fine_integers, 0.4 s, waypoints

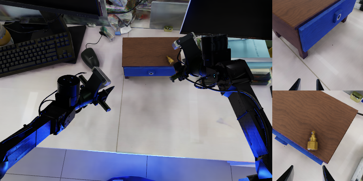R 495 -131 172, 51 39 -77, 60 -80 0, 38. L 426 116 94, 61 -61 -50, -71 -71 0, 20. Camera 145 -5 769, 37 3 -93, 7 -100 0
49512,-13105,17185,-26231,-8752,-9498,3757,42608,11573,9438,22428,-9324,13003,1976

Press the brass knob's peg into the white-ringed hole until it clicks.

49538,-13208,17541,-26288,-8703,-9652,3788,42289,11221,9205,22293,-9493,12800,1994
